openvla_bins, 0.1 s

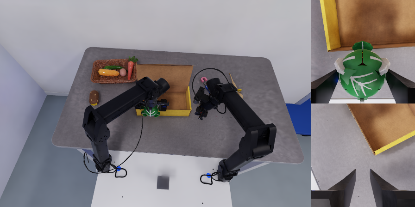R 223 45 945, -37 42 83, 48 -68 56, 25. L -23 25 918, -1 34 94, 100 8 -1, 79. Camera 957, 2 -50 -86

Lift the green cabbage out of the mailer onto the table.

127 129 127 129 125 125 72 125 132 126 128 128 130 199
